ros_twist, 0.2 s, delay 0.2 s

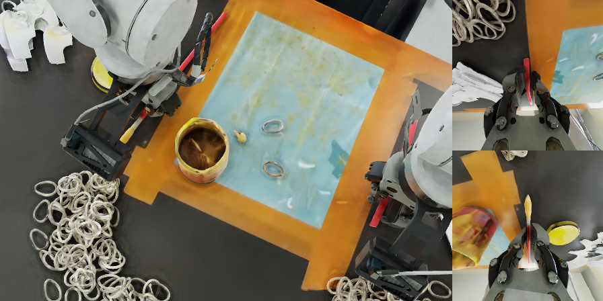R 380 -140 15, 6 0 -100, -7 -100 0, 6. L 330 185 22, 3 0 -100, 3 -100 0, 10. Camera 538 39 643, -24 -10 -96, -51 86 4

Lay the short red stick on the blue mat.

right_twist: {linear: {x: 0.000, y: 0.000, z: 0.000}, angular: {x: 0.00, y: 0.00, z: -0.01}}
right_gripper: {position: 0.032}
left_twist: {linear: {x: -0.001, y: 0.001, z: -0.005}, angular: {x: 0.00, y: 0.00, z: -0.01}}
left_gripper: {position: 0.023}
